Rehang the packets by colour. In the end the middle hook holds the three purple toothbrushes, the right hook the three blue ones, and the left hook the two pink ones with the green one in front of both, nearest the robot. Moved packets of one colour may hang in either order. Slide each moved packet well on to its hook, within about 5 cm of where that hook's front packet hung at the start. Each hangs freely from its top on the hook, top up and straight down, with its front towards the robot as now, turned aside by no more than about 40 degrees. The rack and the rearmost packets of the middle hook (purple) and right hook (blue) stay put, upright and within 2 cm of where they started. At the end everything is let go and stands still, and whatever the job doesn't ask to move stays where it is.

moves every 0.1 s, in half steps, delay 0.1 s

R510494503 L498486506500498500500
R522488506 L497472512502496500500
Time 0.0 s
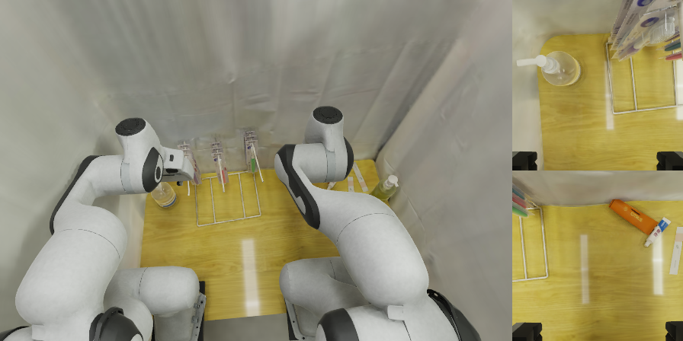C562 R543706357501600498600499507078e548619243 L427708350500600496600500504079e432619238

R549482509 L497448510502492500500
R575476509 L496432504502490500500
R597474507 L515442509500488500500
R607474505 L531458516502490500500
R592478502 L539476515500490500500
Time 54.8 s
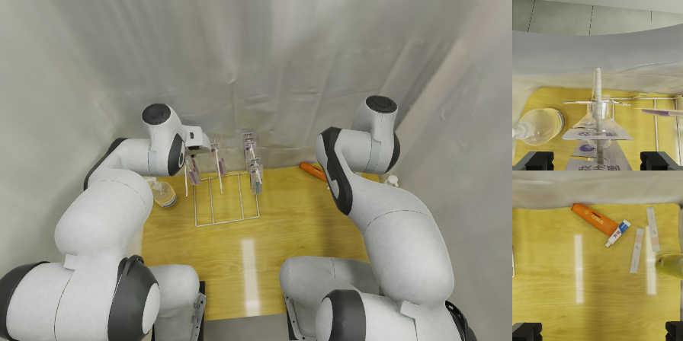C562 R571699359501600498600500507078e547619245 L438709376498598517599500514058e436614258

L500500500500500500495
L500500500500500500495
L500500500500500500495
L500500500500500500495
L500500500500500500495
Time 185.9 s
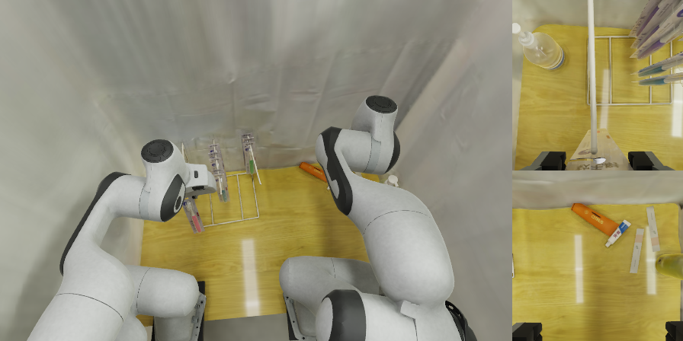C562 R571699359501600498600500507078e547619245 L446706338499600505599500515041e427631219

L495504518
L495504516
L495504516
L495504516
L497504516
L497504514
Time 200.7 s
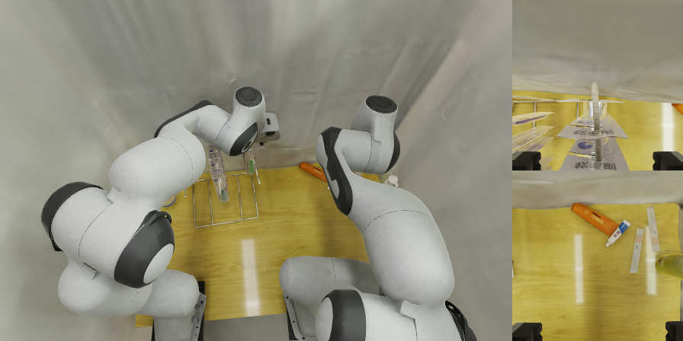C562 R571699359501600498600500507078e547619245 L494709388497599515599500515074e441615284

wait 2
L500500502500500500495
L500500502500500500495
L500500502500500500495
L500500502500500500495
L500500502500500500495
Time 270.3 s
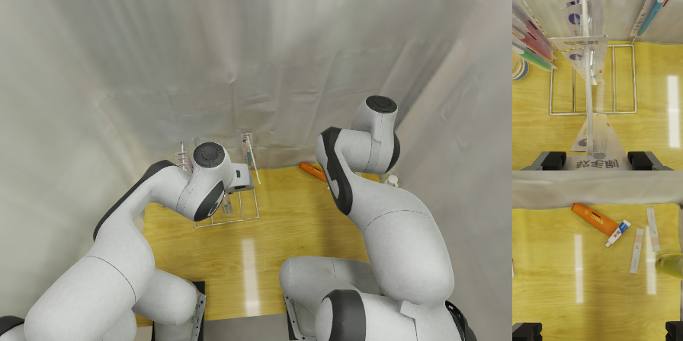C562 R572699359501600498600500507078e547619245 L474707340498599513599501512041e422623232

L540502467502494500500
L561502486502494500500
L578500499502494500500
L581500511
L593502518
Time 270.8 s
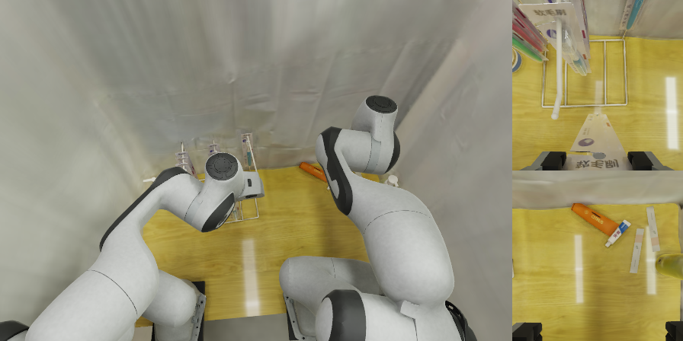C562 R572699359501600498600500507078e547619245 L483706336497599516599500513041e422623232

L600506521496496498500
L602508521494494498500
L600510521494494498500
L592510522494494498500
L572510521496496498500
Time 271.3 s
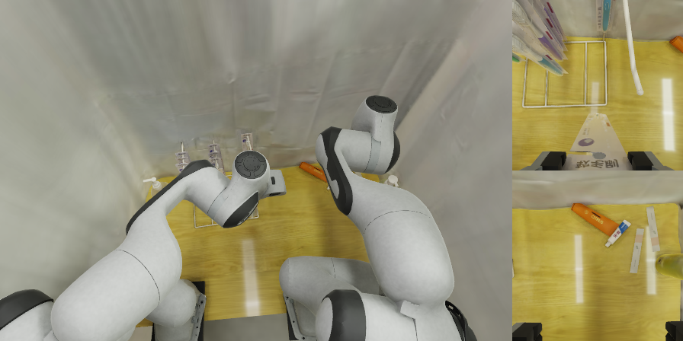C562 R572699359501600498600500507078e547619245 L499705337498599515599500513041e427619240

L548510531496496500500
L527510540498494500500
L515508547500494500500
L507506542500494502500
L501506540
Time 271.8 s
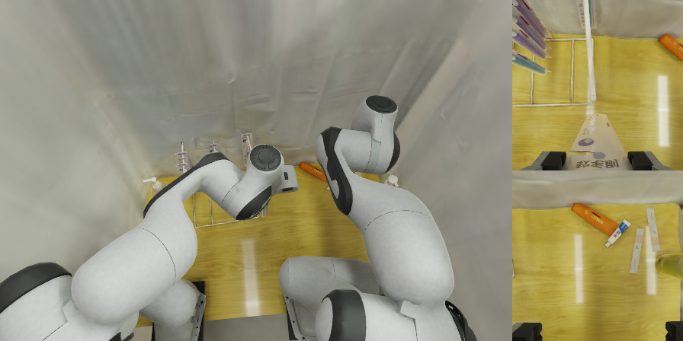C562 R572699359501600498600500507078e547619245 L505706340500599513599499513041e432616248

L498506536
L494504536
L492504537
L492504537
L492504533
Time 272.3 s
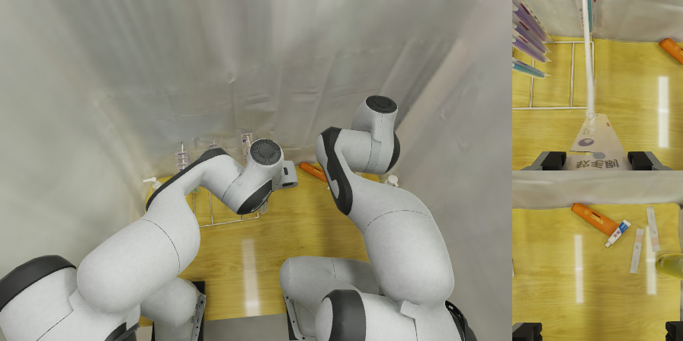C562 R572699359501600498600500507078e547619245 L505706343499599513599499514041e433615250

L492504531
L494506528
L494506526
L496506524
L496504522
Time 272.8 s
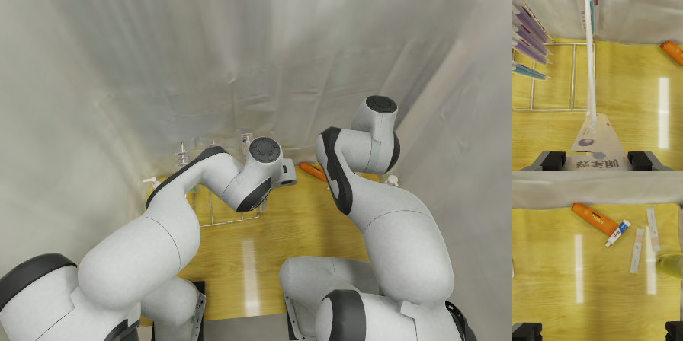C562 R572699359501600498600500507078e547619245 L504706344499599513599499515041e433615251

L496504522
L496504522
L497504520
L499504514
L501504508
hold
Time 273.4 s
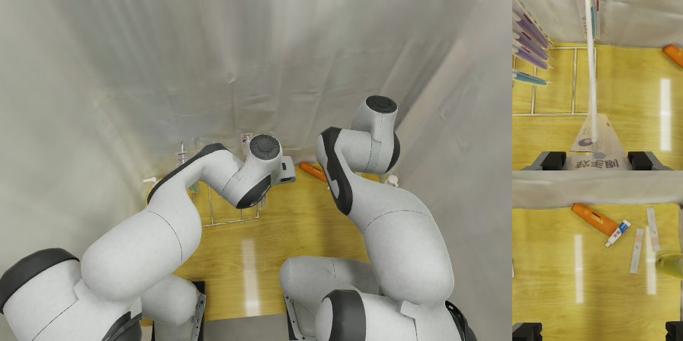C562 R572699359501600498600500507078e547619245 L504707347498599513599500515041e434615253

hold
L500496496
L498496496
L498496496
L498498496
L498498496
L498498496
L498498496
L498498496
L498498496
L498498496
L498498496
L498498496
L498498496
L498498496
L498500496
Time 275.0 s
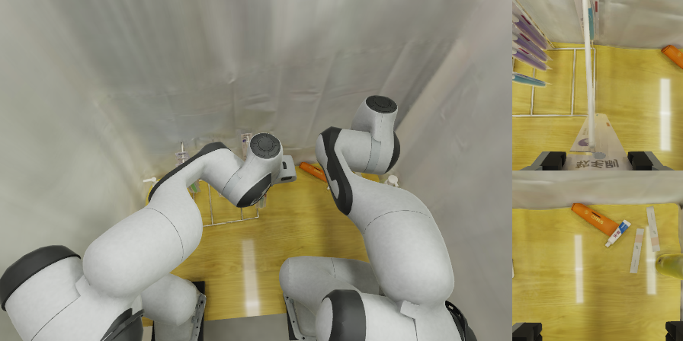C562 R572699359501600498600500507078e547619245 L504706348498599514599500514041e434615254

L498502496
L498504496
L498504496
L500502496
hold
hold
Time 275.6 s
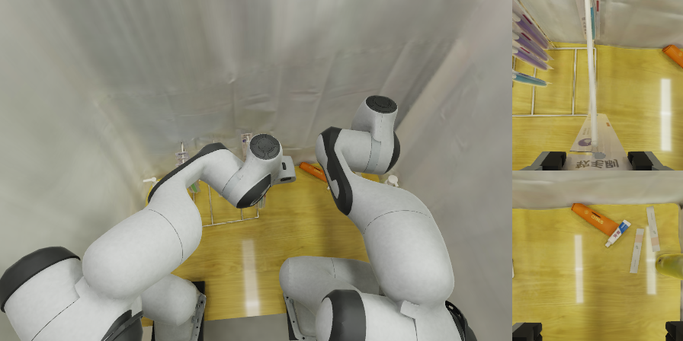C562 R572699359501600498600500507078e547619245 L504707347497599514599501514041e434615253

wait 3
L502500504
L503500510
L503500512
L503500516
L501500520
L501500522
L498500526
L494500528
L494500526
L498502524
L500502522
L501502520
